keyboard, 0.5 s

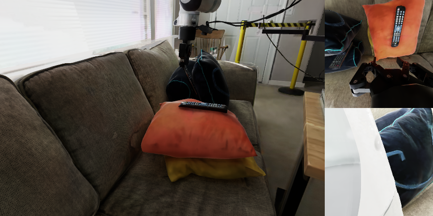R 104 198 925, -5 100 -7, -34 -8 -94, 76. Camera 571, 0 41 91, 100 0 0

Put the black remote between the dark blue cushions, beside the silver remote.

> a4 f51 s81 k6 l19 x1
